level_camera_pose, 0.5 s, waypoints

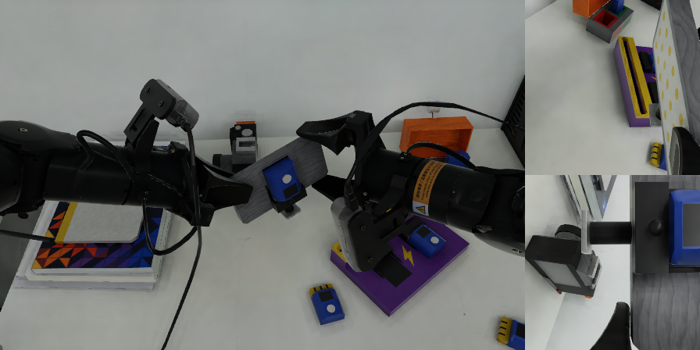R 46 375 367, -74 27 61, -23 -96 15, 74. L -46 377 327, 80 52 29, 47 -25 -84, 14. Camera 581, -3 74 67, 100 4 0
R511594342426527561477404515074 L489594332580552529547475416014

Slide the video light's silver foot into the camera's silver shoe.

R516593338426528561476404515075 L488594332580552529547475416003
